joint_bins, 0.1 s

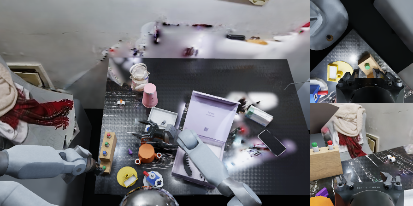R joints -40 67 -19 75 23 -9 -33, 537 91 63, 36 85 -38, 92 -40 -2, 74. L joints -65 -34 146 -130 79 -21 17, 311 241 93, 18 -17 -97, 67 74 0, 35. Camera -31 -5 1344, 49 0 -87, 3 -100 1

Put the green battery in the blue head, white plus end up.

128 128 128 128 128 128 128 189 137 125 122 133 129 130 127 86
